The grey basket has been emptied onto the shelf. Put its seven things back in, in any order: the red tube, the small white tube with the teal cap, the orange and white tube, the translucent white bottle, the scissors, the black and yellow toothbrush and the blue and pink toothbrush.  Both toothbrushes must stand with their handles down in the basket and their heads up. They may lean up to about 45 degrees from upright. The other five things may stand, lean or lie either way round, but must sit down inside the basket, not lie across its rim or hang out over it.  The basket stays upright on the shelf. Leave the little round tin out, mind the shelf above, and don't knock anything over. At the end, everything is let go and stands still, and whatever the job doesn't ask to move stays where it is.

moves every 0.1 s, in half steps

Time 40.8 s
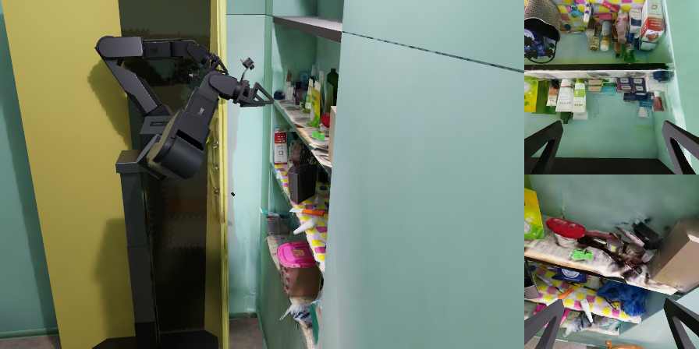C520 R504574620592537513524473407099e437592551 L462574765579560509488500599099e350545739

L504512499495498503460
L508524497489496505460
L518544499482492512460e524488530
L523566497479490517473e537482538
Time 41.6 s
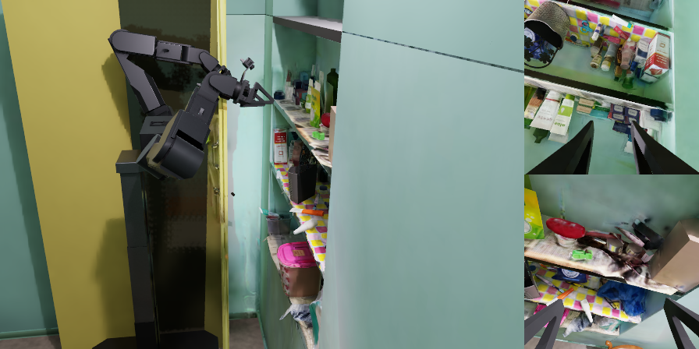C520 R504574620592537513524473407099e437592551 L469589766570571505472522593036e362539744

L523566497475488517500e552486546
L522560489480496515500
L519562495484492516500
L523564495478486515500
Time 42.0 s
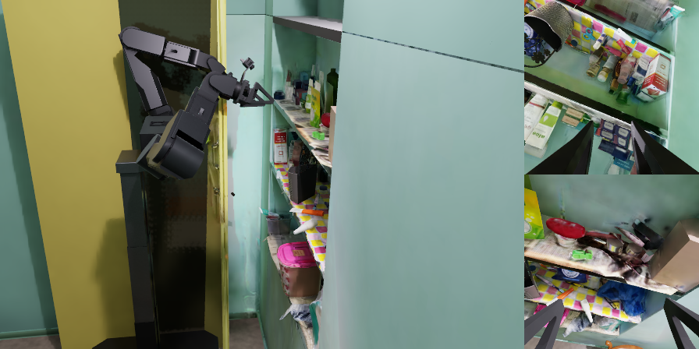C520 R504574620592537513524473407099e437592551 L474600766564577499461534586036e371537750

L519558497484492516500
L518560499484492516500e558494534
L524560501478484515500e565496538
L521550495482492514500
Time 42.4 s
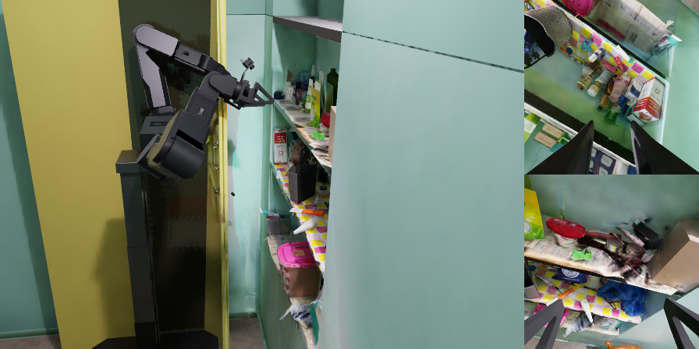C520 R504574620592537513524473407099e437592551 L477612766555583494449540576036e384535755

L522550501486490514500
L530548504480484513500
L526544504486490512500
L525550506486488514500
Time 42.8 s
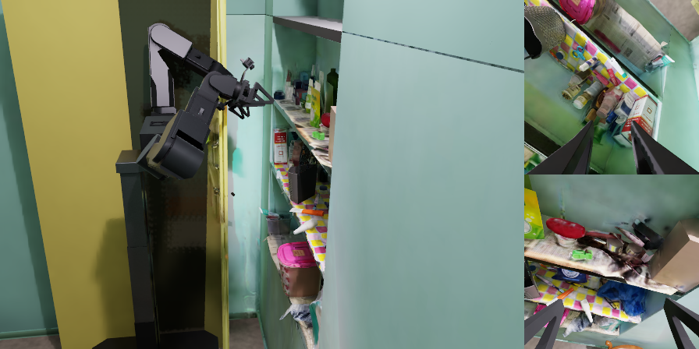C520 R504574620592537513524473407099e437592551 L482621767549587490438543566036e397534758

L530548504482480514500
L527544506488486512500
L526550504488488512500
L536548505486482512500
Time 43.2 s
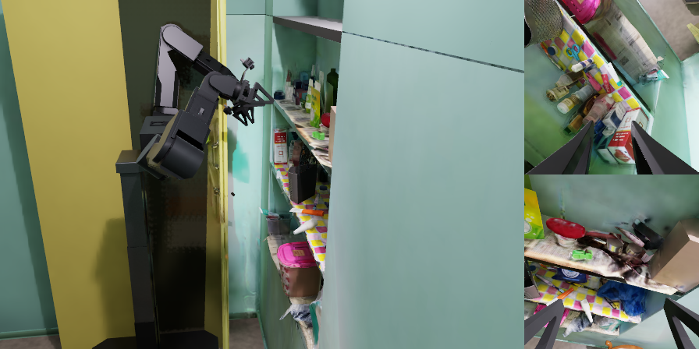C520 R504574620592537513524473407099e437592551 L487630768543589487426543552036e409536760

L529548506490486513500
L529552506490486513500
L536550505486480512500
L535552509490484513500
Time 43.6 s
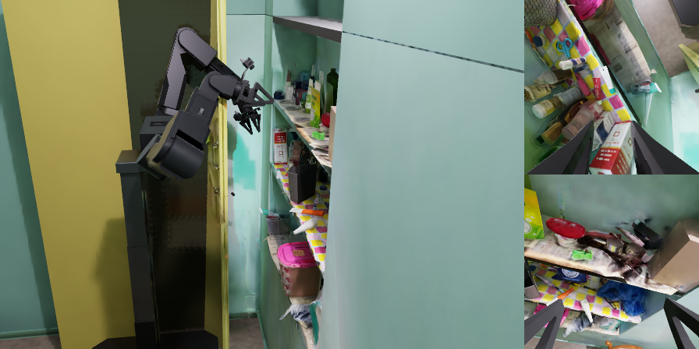C520 R504574620592537513524473407099e437592551 L492641769536592484416539538036e424540762

L531558508494484513500
L538554505492480511500
L537556507492484511500
L535560509494484511500
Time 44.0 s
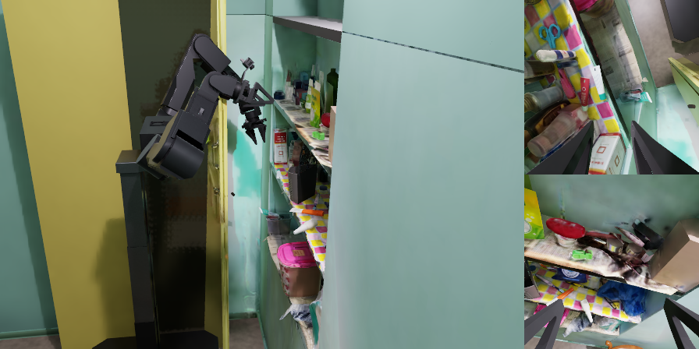C520 R504574620592537513524473407099e437592551 L498652771530594483408533523036e439546763

L539558510495482509500
L541564510495482509500
L528540504497490506500
L523534505499492504500
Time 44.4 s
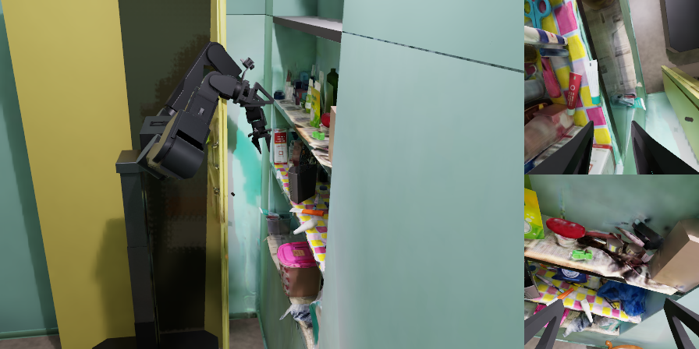C520 R504574620592537513524473407099e437592551 L503663774526595483405528510036e450554764

L526532504497490504500
L525542506497492506500
L518538505497492506500
L516522502500494502500e515520510
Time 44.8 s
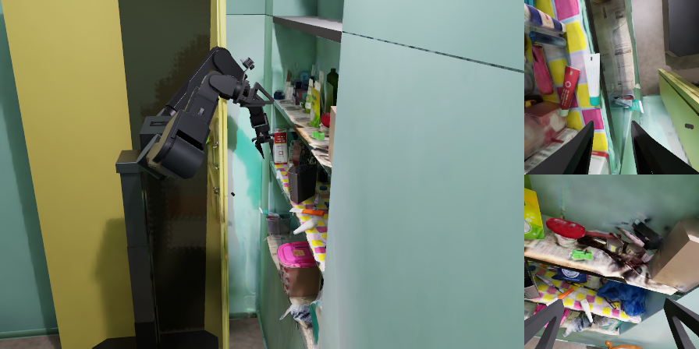C520 R504574620592537513524473407099e437592551 L506669776524596484403525503036e456559765

L516516500500496500500e510516512
L513516496496496499500
L508520503496494501500
L506518503496494501500
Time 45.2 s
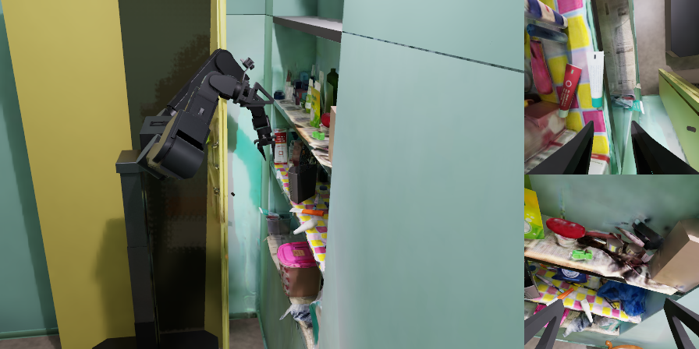C520 R504574620592537513524473407099e437592551 L508672776524596485403525500036e458561765

L508518503
L508518503496496499500
L506516501
L504510501
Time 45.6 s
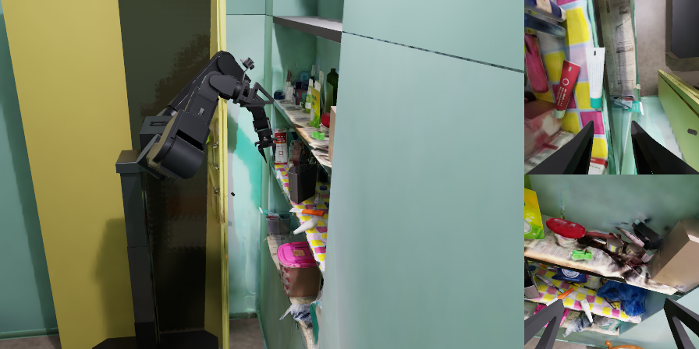C520 R504574620592537513524473407099e437592551 L509674777524596485403524497036e460563766

L502504498
L502502498
L502502498
L503502496
L502504498
L500504498
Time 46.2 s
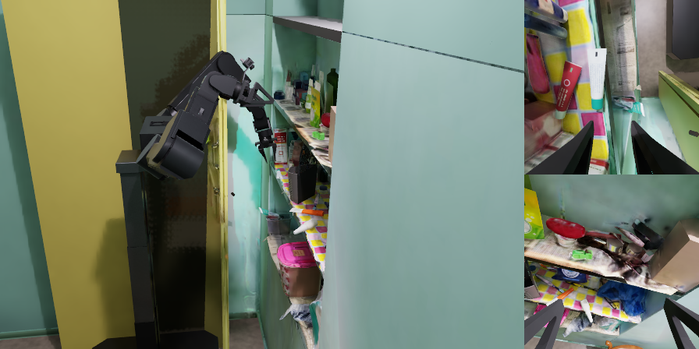C520 R504574620592537513524473407099e437592551 L509675776525596484403524497036e460564767

hold
hold
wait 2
L516514502500498500500
L530528502
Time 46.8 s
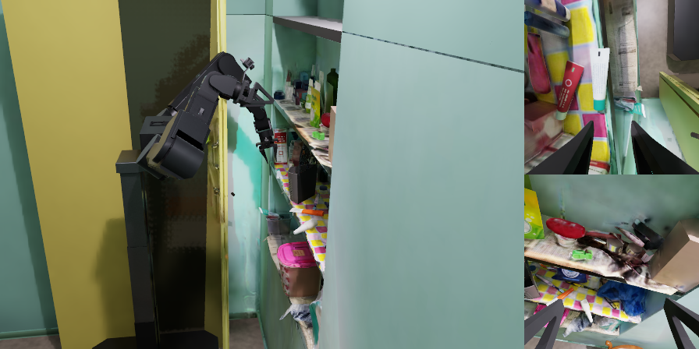C520 R504574620592537513524473407099e437592551 L511676777525595484403525496036e461565767

L524526501
L520522499502498500500
L523516495
L521522495502500500500
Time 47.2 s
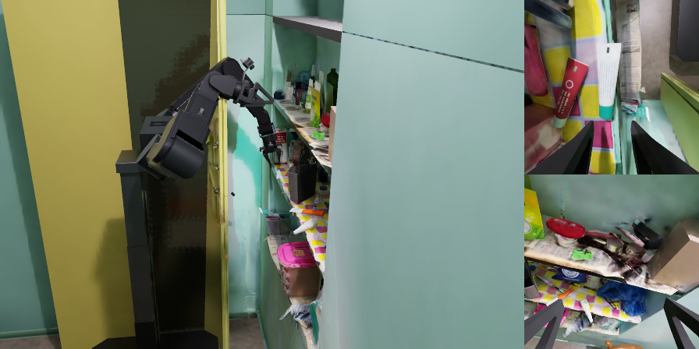C520 R504574620592537513524473407099e437592551 L515681777525595484403524494036e465570767

L515518494
L513512494
L511510492
L507512491
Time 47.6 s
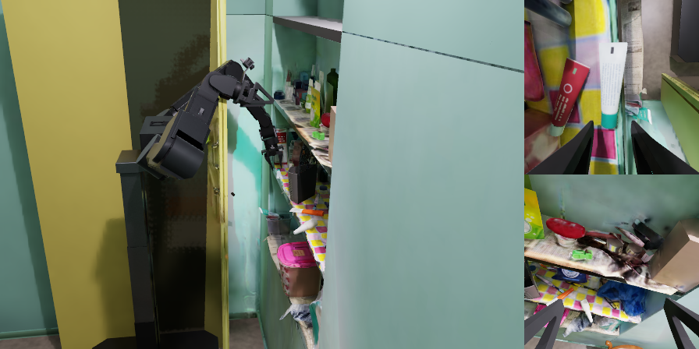C520 R504574620592537513524473407099e437592551 L516685777525595484403524493036e467573767

L505514491
L507514493e506512503
L507510491502500500500e504508503
L505504493
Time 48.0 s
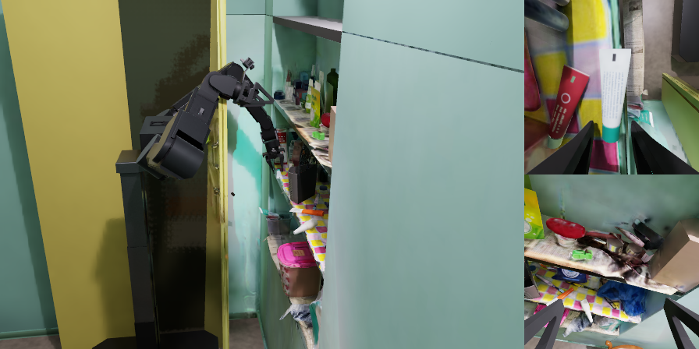C520 R504574620592537513524473407099e437592551 L518687775525596485403524494036e469575767

hold
hold
hold
L500500500500500500464
L500500502500500500464
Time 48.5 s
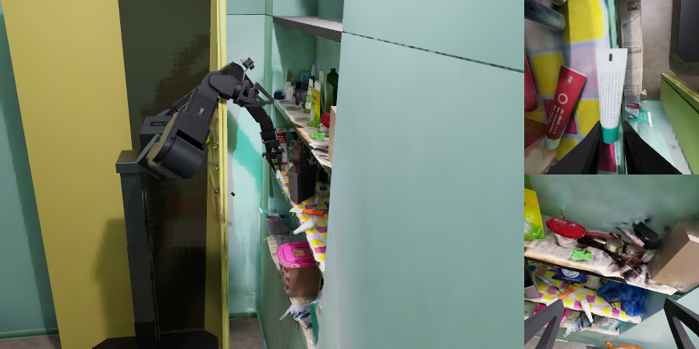C520 R504574620592537513524473407099e437592551 L517687775524596484403523493018e469575767

L502500500500500500479
L508498501502500498486
L510498501503500496487
L510498501503500496487
L508496501
L508498501
L510496501
L508496501
L508498501
L508498501
L508496501
L508498501
L508496501
L508496501
L508496501
L510496501
L508496501
L501484504500500498490
L493470505500500500490
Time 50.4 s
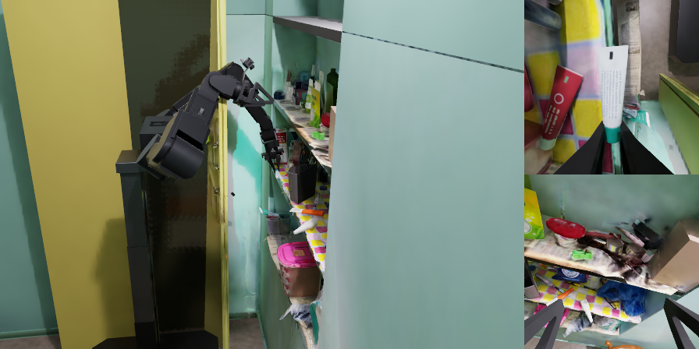C520 R504574620592537513524473407099e437592551 L516687775523596484403522493014e468574767

L495464503507508495490
L504454501512516486490
L504458488516522484490
L503462480518524484490
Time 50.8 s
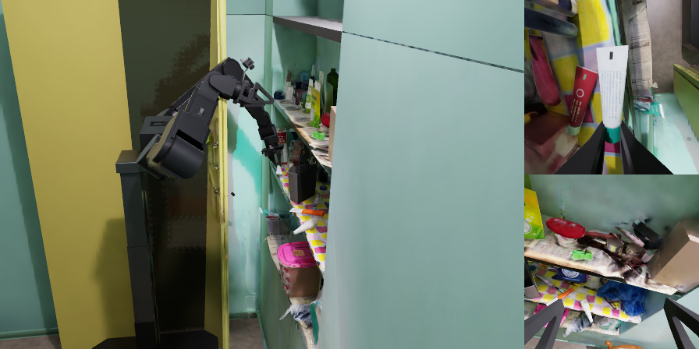C520 R504574620592537513524473407099e437592551 L518681775532594489406533506014e465570767

L504460472518526484490
L509456467521530483490
L511456465519530480490
L509458463519528482490e475468488
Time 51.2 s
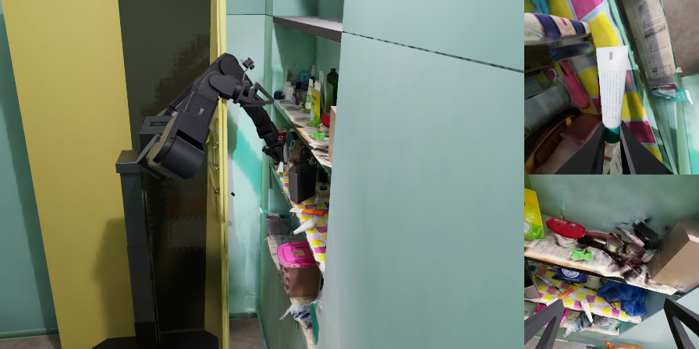C520 R504574620592537513524473407099e437592551 L522674772543590496414543529014e462565763

L505458462519528482490e475470494
L511454451513528480490
L508454457513528478490
L506456454515530478490
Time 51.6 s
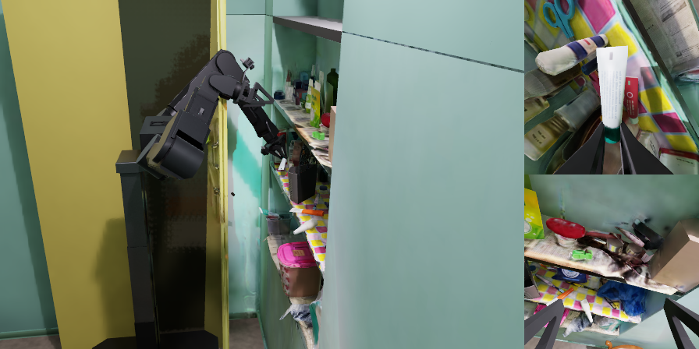C520 R504574620592537513524473407099e437592551 L525667765556583496429551549014e459561763

L505458450515528480490
L507456449515530480490e479478493
L505456448515530478490e478480501
L505452448509528477490
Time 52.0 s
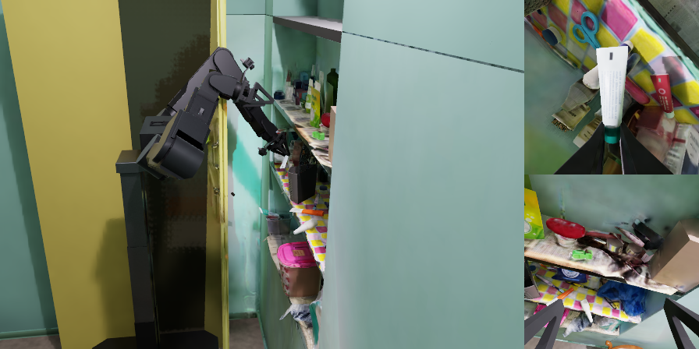C520 R504574620592537513524473407099e437592551 L528660756567573492450553568014e457558761

L501456454509528477490
L503456454512528475490
L499458451511528477490
L497458449511528477490
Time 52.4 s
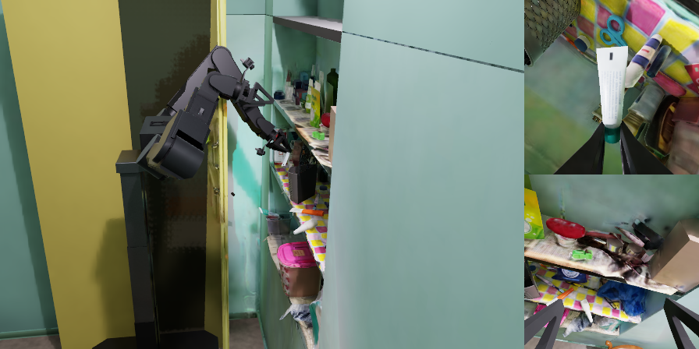C520 R504574620592537513524473407099e437592551 L529654749577562483474555580014e455557761

L497456447512528475490e483488504
L498458445512528475490e485490506
L498458445506526475490
L497462453508526473490
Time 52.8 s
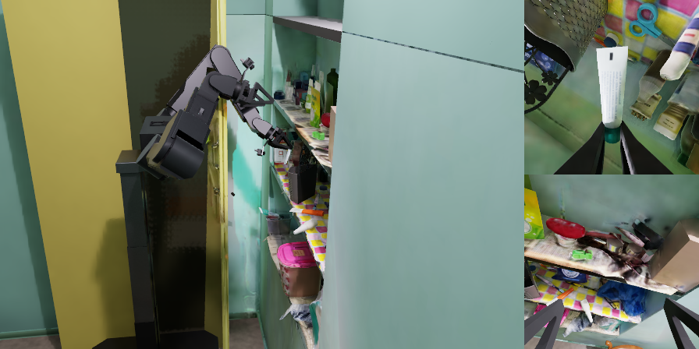C520 R504574620592537513524473407099e437592551 L530647739583548472501550587014e454556762

L495464453510526473490
L495468453510526475490
L495470451512526475490e498498502
L497472449512526475490e500500502
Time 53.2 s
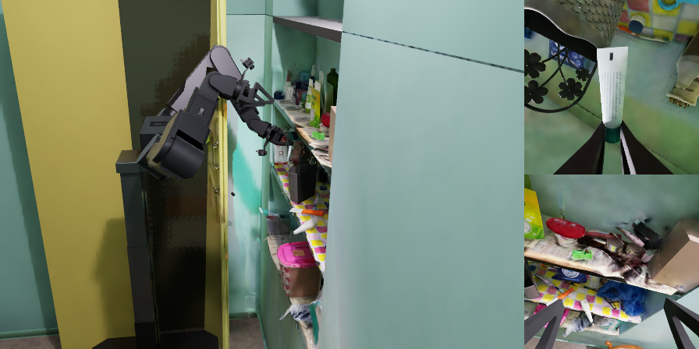C520 R504574620592537513524473407099e437592551 L531639731585533459526540588014e454556762

L495472449508526475490
L498482459510522475490
L500486458510522475490
L503482454510524473490e512512498
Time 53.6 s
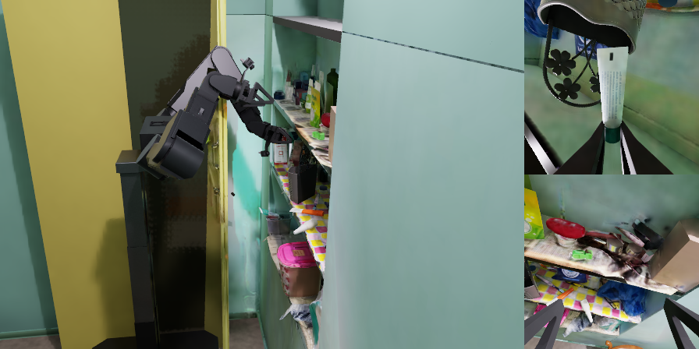C520 R504574620592537513524473407099e437592551 L530635723582520447548527584014e456557761

L505484454512524473490e514512502
L505482462508520475490
L505488479505512482490
L503492478504510486490
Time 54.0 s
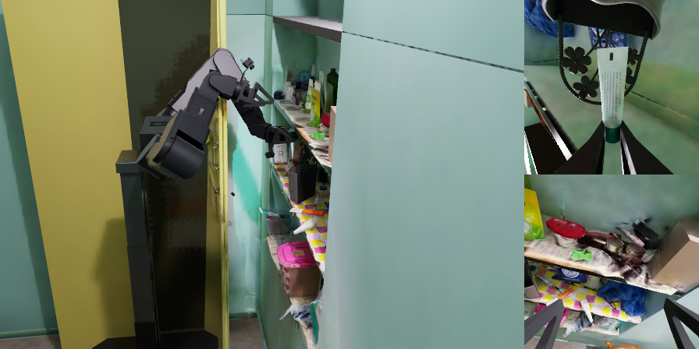C520 R504574620592537513524473407099e437592551 L531632717578510438560515578014e458559762

L501494476506512487490
L502496474506512487490e507510507
L501494476506510487490e507510511
L501494480501508490490
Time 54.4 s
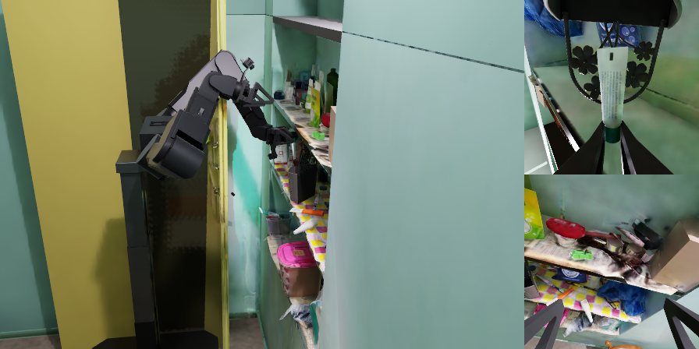C520 R504574620592537513524473407099e437592551 L531631712574506433567507574014e459561762

L500494486504508488490
L502494486501508490490
L500498488e503506507
L499500492e501504506
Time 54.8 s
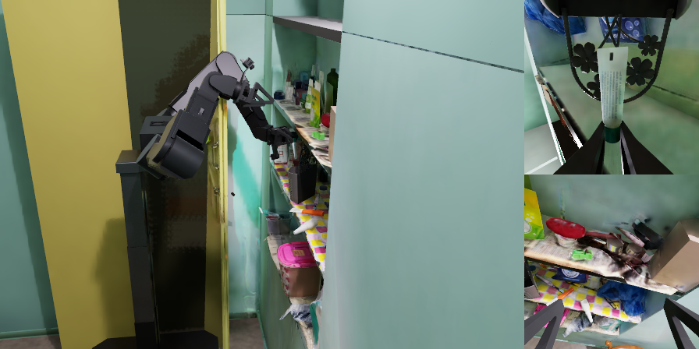C520 R504574620592537513524473407099e437592551 L531630711572502430570503572014e460562763

L499498496
hold
hold
L503524496497500504490
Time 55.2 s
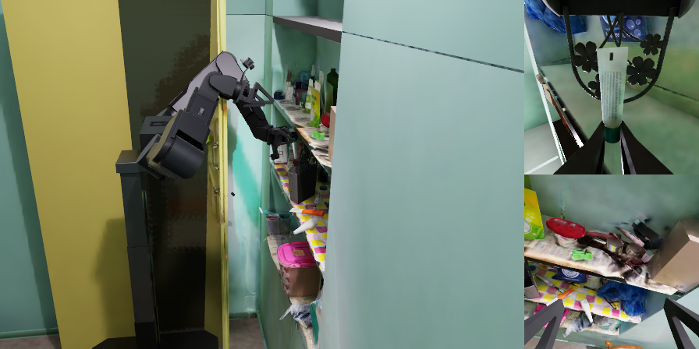C520 R504574620592537513524473407099e437592551 L531630711571502430570504571014e461563763

L505546495491500509490
L505566491490500513490
L507562493490500511490
L505534493493500505490e520534513
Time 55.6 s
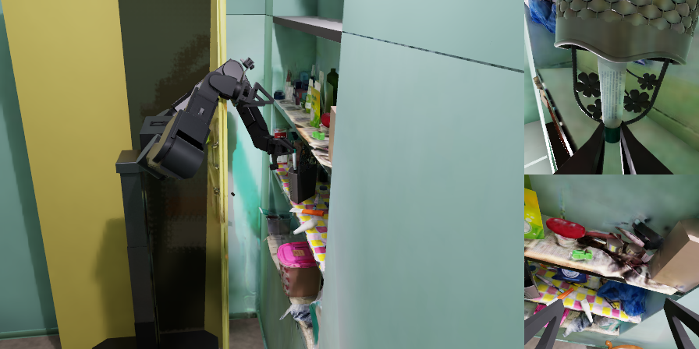C520 R504574620592537513524473407099e437592551 L532642710571503430569513571014e467571764

L505528493e514530512
L503522494496500501490
L503530496
L501526494
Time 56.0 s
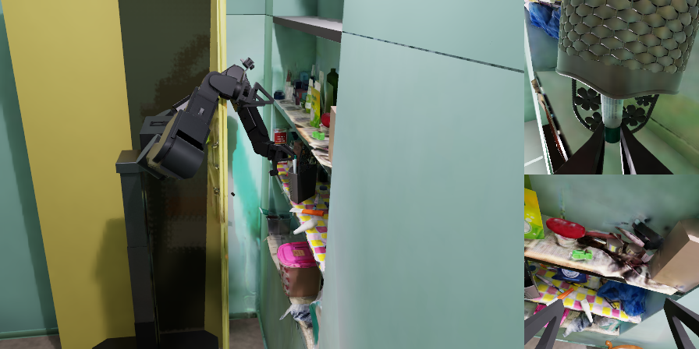C520 R504574620592537513524473407099e437592551 L532648709572503431568516571014e470576766

L501514494
L499510492
L499510492e505514509
L499516490e507518509
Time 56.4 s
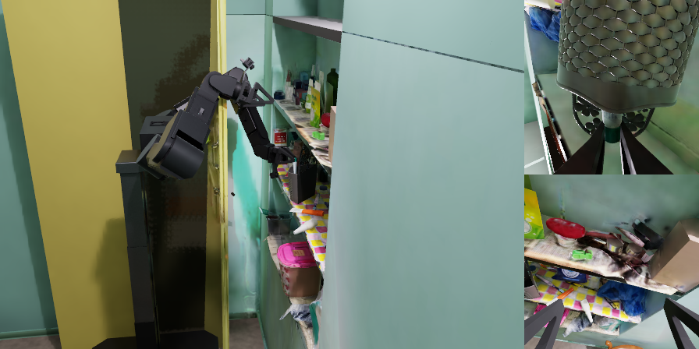C520 R504574620592537513524473407099e437592551 L532650708571503430569515571014e472579766

L499514494496500501490
L502514500
L502506498
hold
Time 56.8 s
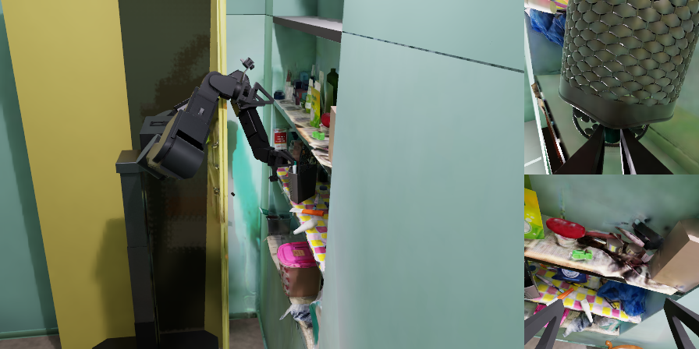C520 R504574620592537513524473407099e437592551 L532653708572503430568517571014e473581767

L500496498
L501496496
L500496498
hold
L503500494507500505490
L507504493515500508490
L511500492521500511490
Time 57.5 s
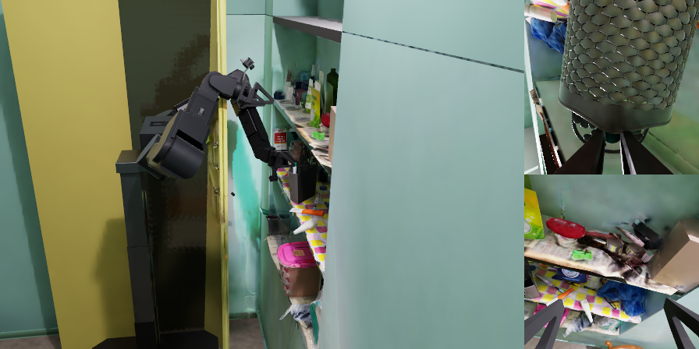C520 R504574620592537513524473407099e437592551 L533655708572510431567516572014e472580766

L512498488525500512490
L511500492525498510490e491468479
L511502493525498512490e490474486
L505500495513498508490
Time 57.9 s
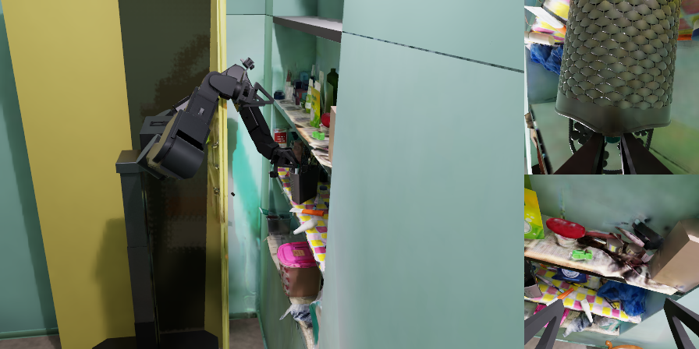C520 R504574620592537513524473407099e437592551 L535656706571527435565510575014e471575762

L505500495513500506490
L507504491519500511490
L508502489519500511490e496484485
L507502491515500506490e495490495
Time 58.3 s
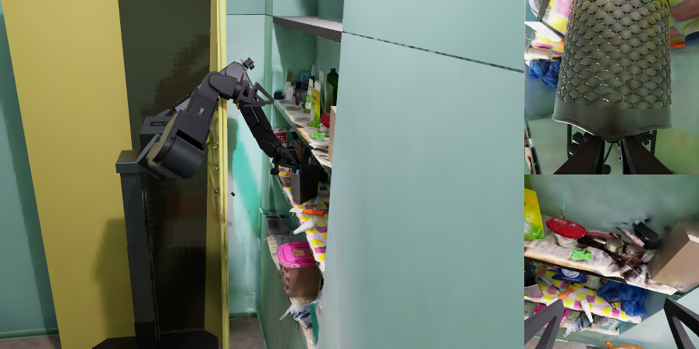C520 R504574620592537513524473407099e437592551 L537657705569539439565506576014e470572759

L503498496506498503490
hold
hold
hold
L498498500500500500514
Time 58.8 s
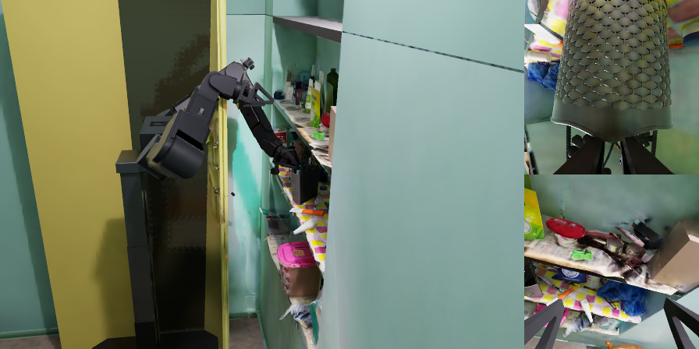C520 R504574620592537513524473407099e437592551 L537657705569541440564505577014e470572759

L498500500500500502514
L498500500500500502512
hold
hold
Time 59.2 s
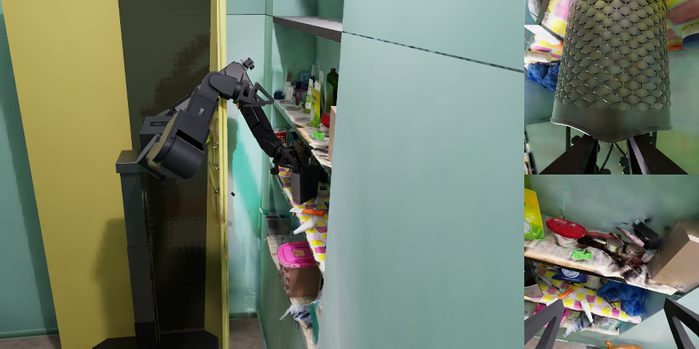C520 R504574620592537513524473407099e437592551 L537657705569541440564505577026e470572759

hold
hold
L495488505
L490476511
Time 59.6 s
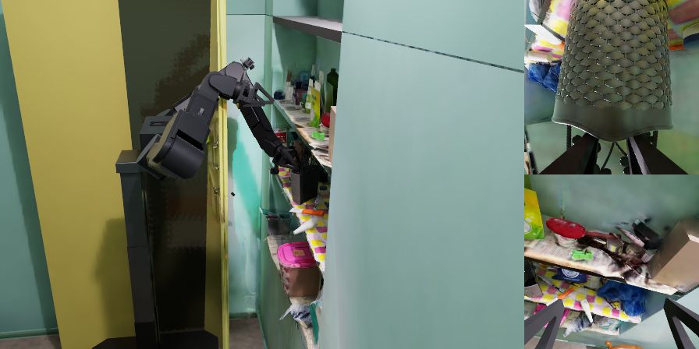C520 R504574620592537513524473407099e437592551 L537656705568541440564505576026e469571760

L480454523501498504500
L471444536501494510500e443456546
L471452536501490520500e443458542
L469472530498486530500
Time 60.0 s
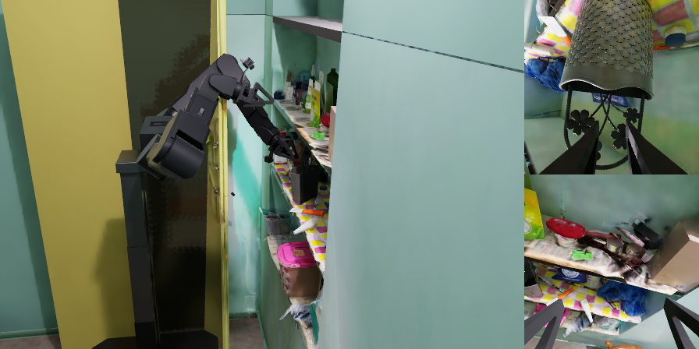C520 R504574620592537513524473407099e437592551 L532648711566551445558513581026e460563765

L473484518500486530500
L473490518500486530500
L477494521500484528500
L478498527500480528500
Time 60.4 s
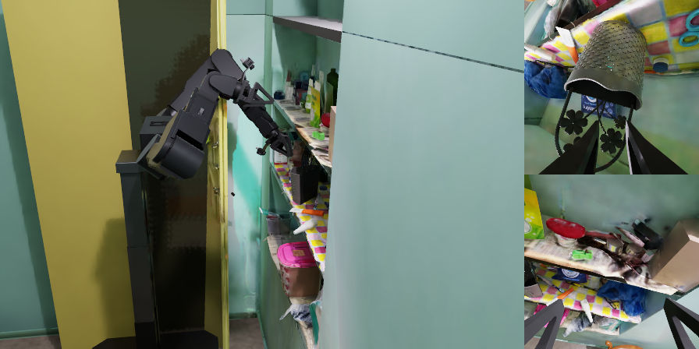C520 R504574620592537513524473407099e437592551 L527647715558566452542526587026e455558766

L478502529500478526500
L477504531500476526500
L477506533501476524500
L480508538501474524500
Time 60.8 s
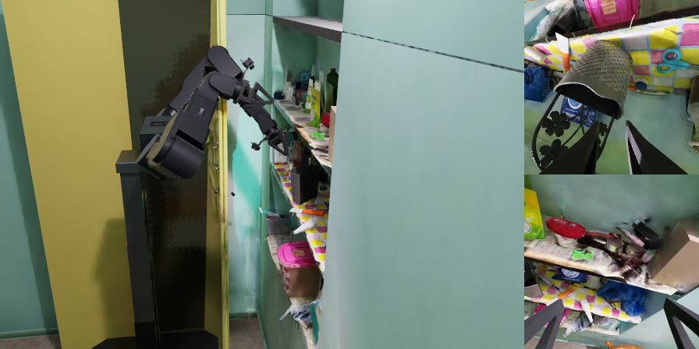C520 R504574620592537513524473407099e437592551 L524648719553575460523533592026e452556765

L480510542501472522500
L484510544499472520500
L482512544499470520500
L485512550499466518500
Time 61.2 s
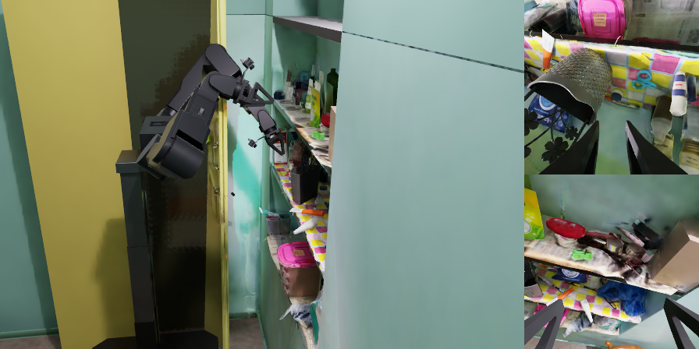C520 R504574620592537513524473407099e437592551 L520650728547583471493536593026e450554765

L486512553502468514500
L489510551502466512500
L490514553500464512500
L494514554501466510500
